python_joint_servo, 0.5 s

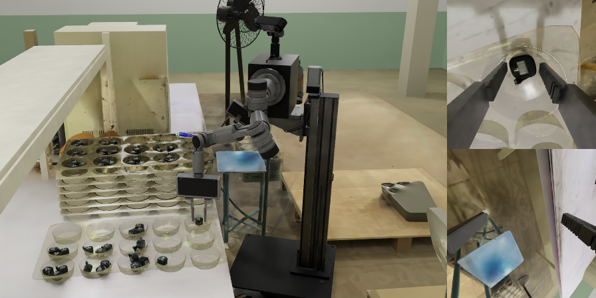R joints 95 -40 -98 -129 36 87 -55, 394 -408 58, 55 -1 -84, 84 -2 55, 92. L joints 2 -14 29 -133 -68 68 50, 258 574 33, 0 0 -100, -99 -11 0, 40. Torso joints 652. Base. Head 59 43. Camera -265 2159 921, 24 -91 -34, -97 -26 0
right.servo_j([1.664, -0.705, -1.715, -2.259, 0.633, 1.513, -0.958])
right.gripper.move(0.092)
left.servo_j([0.036, -0.245, 0.500, -2.328, -1.186, 1.185, 0.873])
left.gripper.move(0.040)
torso.move(0.652)
base.move(0.000, 0.000, 0.000)
head.move(1.036, 0.751)

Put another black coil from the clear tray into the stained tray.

left.servo_j([0.124, -0.216, 0.443, -2.309, -1.183, 1.144, 0.858])
left.gripper.move(0.041)
